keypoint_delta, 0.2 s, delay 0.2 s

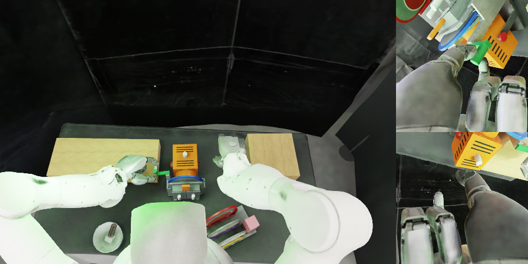R 97 936 427, -11 96 26, -36 20 -91, 38, tips -50 -71 199, -47 -118 199, -26 -78 97, -6 -80 91, 13 -86 80. L -139 1028 381, 57 82 2, -5 1 100, 12, tips -41 86 191, -42 106 192, -25 78 97, -4 81 92, 15 85 82. Camera 1220, 2 88 48, 100 -2 0

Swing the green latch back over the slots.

R500500500502499504498501496i500500500 L504500489501500488499500511m500500500
